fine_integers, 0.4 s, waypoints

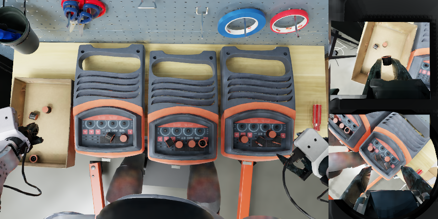R 142 -298 158, 36 39 -85, 73 -69 -1, 69. L 166 369 128, 43 11 -90, 28 -96 2, 22. Camera 153 0 855, 10 2 -99, 3 -100 -2
14244,-29815,15799,-25954,-11122,-7345,6914,16638,36868,12773,-29848,-4368,-7005,2203

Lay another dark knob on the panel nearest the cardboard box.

14244,-29816,15796,-25963,-11114,-7339,7030,15535,28146,13202,-30871,3194,-8351,1728
